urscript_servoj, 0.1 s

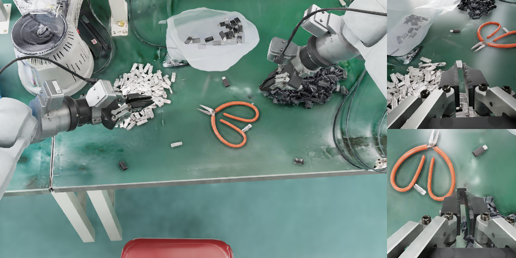R joints 39 63 -99 44 71 -14 -63, 682 -151 71, 12 48 -87, 96 -29 -2, 10. L joints 0 -48 41 -62 -54 4 49, 667 93 60, 36 -83 -43, -92 -39 -1, 6. Camera 86 31 1068, 45 -2 -89, -5 -100 0
servoj([0.6767, 1.1005, -1.7310, 0.7765, 1.2346, -0.2428, -1.1039]) # right
rq_move(231) # right
servoj([-0.0031, -0.8384, 0.7138, -1.0786, -0.9371, 0.0733, 0.8581]) # left
rq_move(239) # left

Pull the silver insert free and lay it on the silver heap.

servoj([0.6762, 1.1040, -1.7435, 0.7260, 1.2291, -0.2582, -1.1214]) # right
rq_move(255) # right
servoj([0.0204, -0.8208, 0.7029, -1.1103, -0.9546, 0.0888, 0.8012]) # left
rq_move(255) # left
